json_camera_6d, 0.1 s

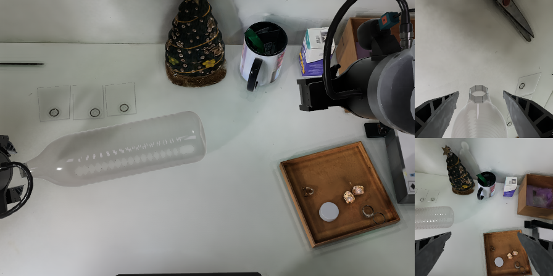R 165 -63 644, -15 -10 98, 98 -13 14, 82. L -314 52 848, 8 4 100, -21 -98 5, 55. Camera 847, 4 -47 -88
{"right": {"position": [0.165, -0.063, 0.644], "rotation": [-0.116, -0.986, -0.121, 0.981, -0.133, 0.138], "gripper": 0.082}, "left": {"position": [-0.314, 0.052, 0.848], "rotation": [-0.975, 0.210, 0.067, -0.207, -0.977, 0.052], "gripper": 0.055}}

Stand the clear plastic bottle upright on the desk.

{"right": {"position": [0.165, -0.063, 0.644], "rotation": [-0.116, -0.986, -0.121, 0.981, -0.133, 0.138], "gripper": 0.082}, "left": {"position": [-0.312, 0.056, 0.865], "rotation": [-0.976, 0.207, 0.073, -0.203, -0.977, 0.059], "gripper": 0.048}}
